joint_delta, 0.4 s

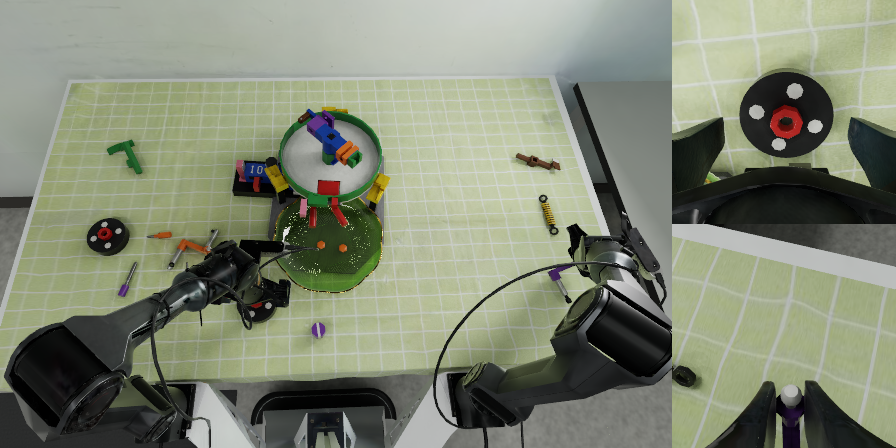R joints -40 97 -48 -36 20 64, 256 -574 69, 23 -46 -86, -95 -31 -8, 14. L joints -38 91 -47 -2 48 -33, 198 133 49, 0 -1 -100, 8 100 -1, 101. Camera -3 1 868, 41 -4 -91, -4 -100 3

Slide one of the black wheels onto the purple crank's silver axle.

R500500500500500500486 L498509509501484497501
